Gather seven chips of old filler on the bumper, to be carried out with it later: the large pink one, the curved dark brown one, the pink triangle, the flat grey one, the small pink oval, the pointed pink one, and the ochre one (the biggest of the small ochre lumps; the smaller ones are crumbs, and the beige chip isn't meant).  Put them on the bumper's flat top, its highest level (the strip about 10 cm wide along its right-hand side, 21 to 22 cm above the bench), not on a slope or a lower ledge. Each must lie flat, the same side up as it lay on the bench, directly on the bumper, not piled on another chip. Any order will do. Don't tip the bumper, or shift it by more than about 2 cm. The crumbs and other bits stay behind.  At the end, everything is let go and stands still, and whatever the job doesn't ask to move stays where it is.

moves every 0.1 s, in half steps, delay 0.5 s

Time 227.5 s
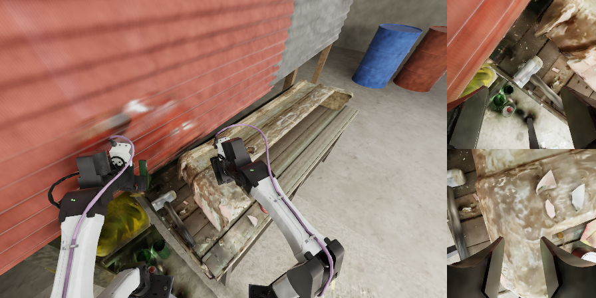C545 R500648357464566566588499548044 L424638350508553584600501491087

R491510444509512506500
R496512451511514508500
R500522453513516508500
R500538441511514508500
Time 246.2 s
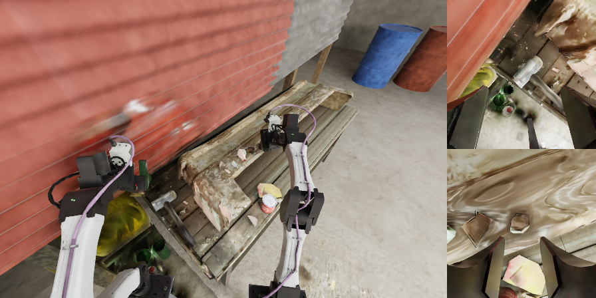C545 R552656409461558571589505545050 L424638350508553584600501491087

R485470445522474500500
R484478438522472500500
R484496418518470501500
R488484441518476501500
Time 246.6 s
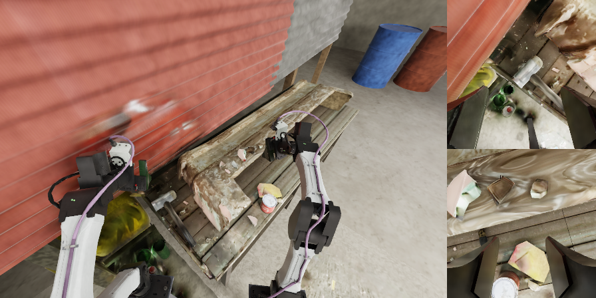C545 R553654394450553568583506556058 L424638350508553584600501491087

R485486445520476499500
R482496440518474499500
R481512424514472500500
R483516422514472500500
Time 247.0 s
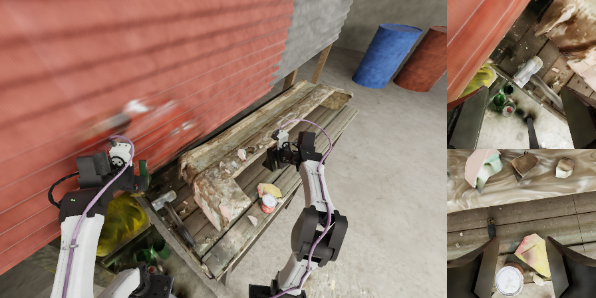C545 R551658384443551564577506564058 L424638350508553584600501491087

R481520422514472502500
R480526417512472502500
R480510440512478502500
R480514440510478504500
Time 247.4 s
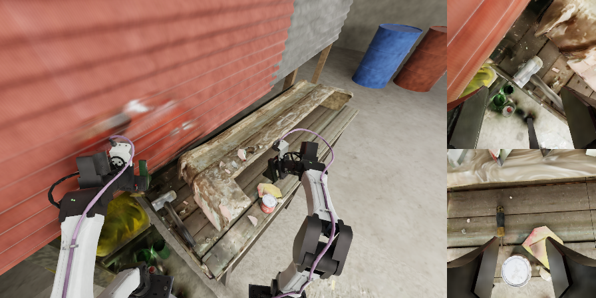C545 R551662375437550560571505570058 L424638350508553584600501491087

R478520437510476504500
R479536423505474505500
R482520440505480505500
R480522442505480505500
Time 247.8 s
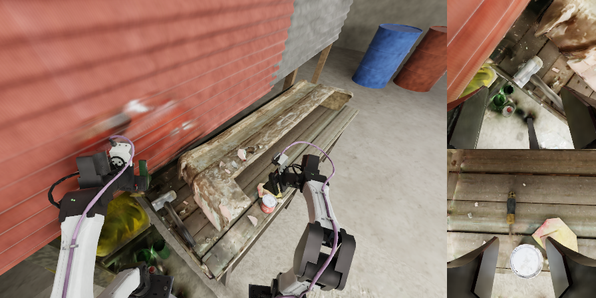C545 R550670364432549555564503577058 L424638350508553584600501491087

R480526440507478507500
R480542428505478507500
R481524444505482509500
R481528446505482509500
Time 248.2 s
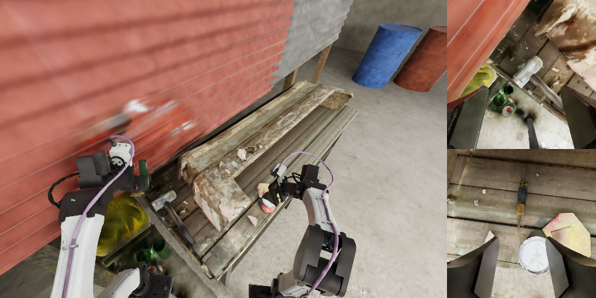C545 R549677357428549550557501582058 L424638350508553584600501491087

R482534450505480509500
R481550442502480511500
R480540450498484512500
R481536458498486512500
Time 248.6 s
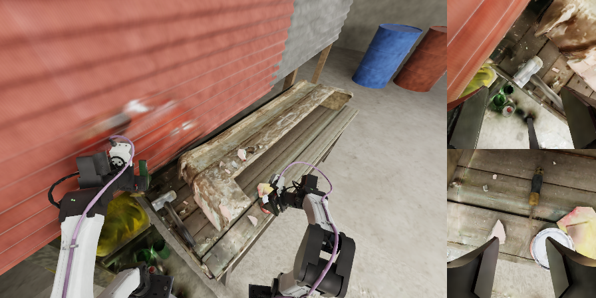C545 R548686349425550544551500586058 L424638350508553584600501491087

R481526466500486512500
R481528468498488514500
R481524470497490516500
R480516472497492516500
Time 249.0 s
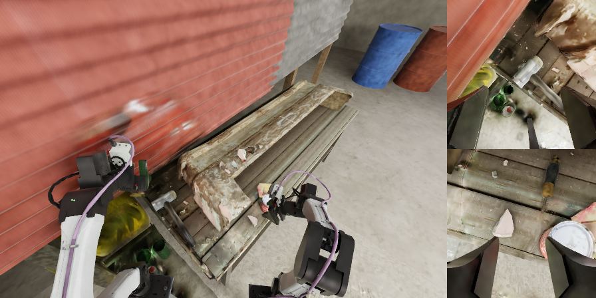C545 R548693344423549540544497590058 L424638350508553584600501491087

R482508477498494514500
R483506479498496514500
R483506479496496513500
R485508481496496513500
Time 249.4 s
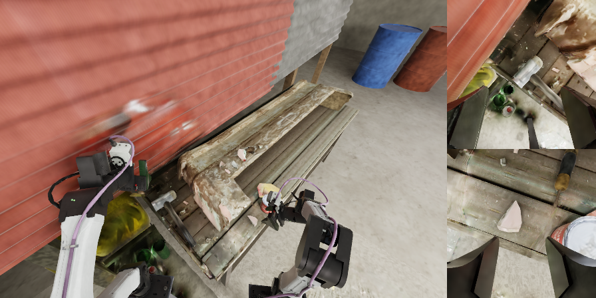C545 R548700341421549536539496592058 L424638350508553584600501491087

R485506483498496514500
R487500484498498514500
R486496485498500514500
R486492489498500514500
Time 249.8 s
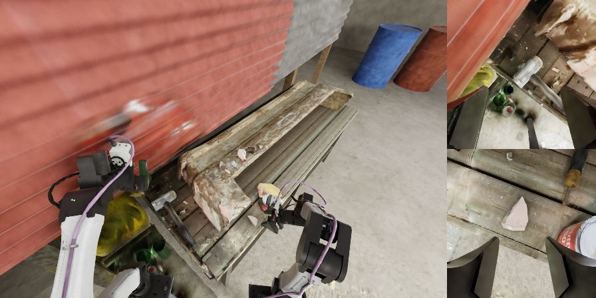C545 R547704339419549533536496593058 L424638350508553584600501491087

R486490489498500514500
R486490489498500512500
R486490489498500512500
R488492490496500511500
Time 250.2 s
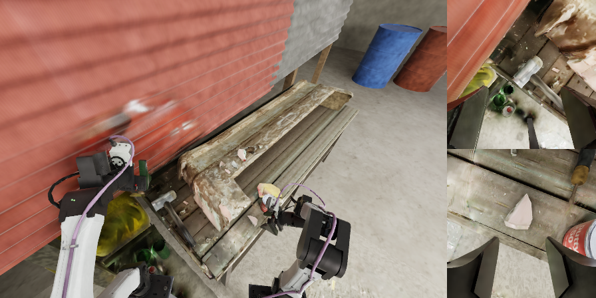C545 R547706338419549532535497594058 L424638350508553584600501491087

R491492490496500510500
R493494491495500507500
R495496491495500503500
R497498495
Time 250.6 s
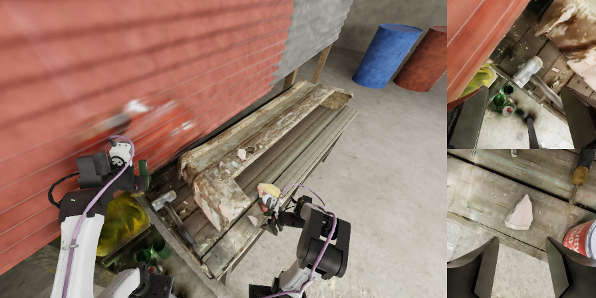C545 R547706338418547532535497594058 L424638350508553584600501491087

hold
hold
hold
hold
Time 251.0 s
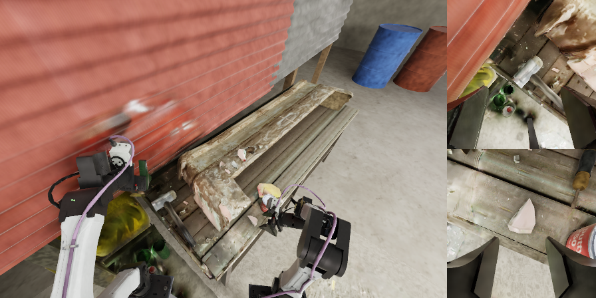C545 R545705337416544532535498594058 L424638350508553584600501491087

hold
R482508509
R467518517500498498500
R471518517
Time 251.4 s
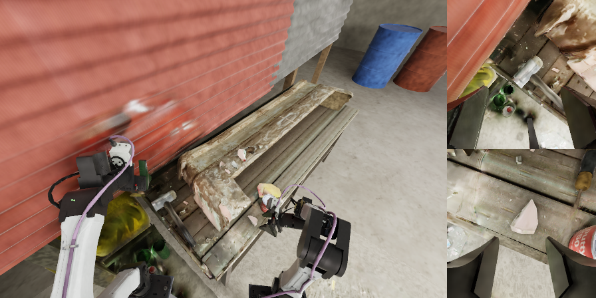C545 R545705336416544532535500594058 L424638350508553584600501491087

R471518526507498497500
R478516533511502496500
R477518530511500496500
R485520526511502496500
R496518526511502496500
R500516522511502498500
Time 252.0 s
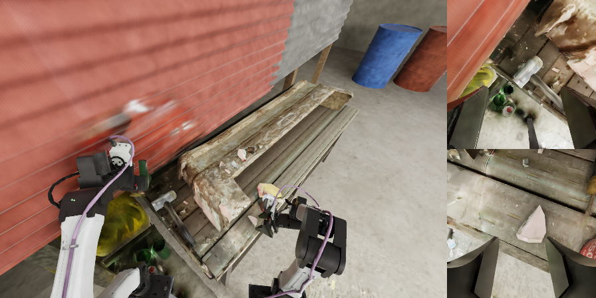C545 R541707336415544529534503594058 L424638350508553584600501491087

R499518518509500497500
R498520514507500497500
R498516512507500497500
R498514512507500497500
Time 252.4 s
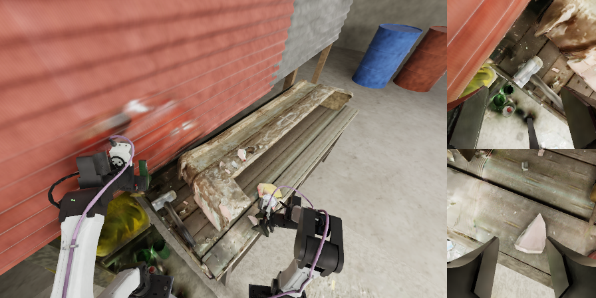C545 R538710338415544529533502594058 L424638350508553584600501491087

R498514514507500497500
R498516512
R498514512
R498510512
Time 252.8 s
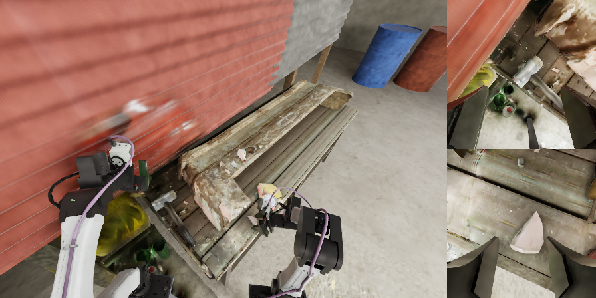C545 R538712338416544531534500594058 L424638350508553584600501491087

R496508510505498497500
R496508510
R496508510
R499504508504500499495
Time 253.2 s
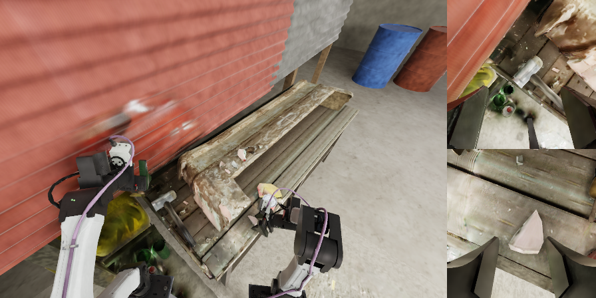C545 R538713339416544531535500594058 L424638350508553584600501491087

R501502506502500498495
R501502504502500498492
R502502502502500498492
R502502502502500498492
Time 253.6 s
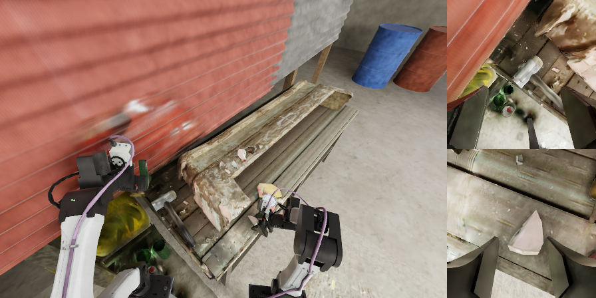C545 R538714339416544531534499594058 L424638350508553584600501491087

R502502500500500498492
R502502500501500496492
R502502500501500496492
R502502500500500498492
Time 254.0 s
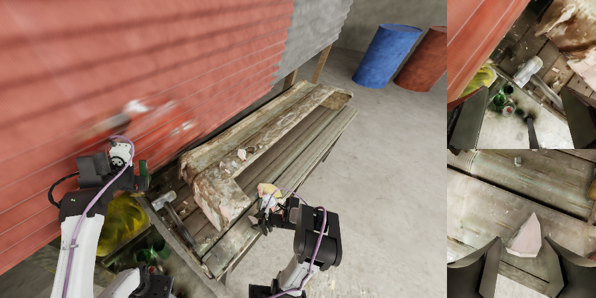C545 R537714340416544531534499594050 L424638350508553584600501491087

R504502501500500498492
R504502501500500498495
R504502501500500498495
R504502501500500498506
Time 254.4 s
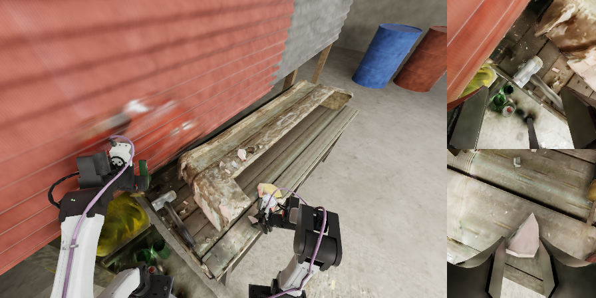C545 R537714340416543532534498594039 L424638350508553584600501491087

hold
hold
hold
hold
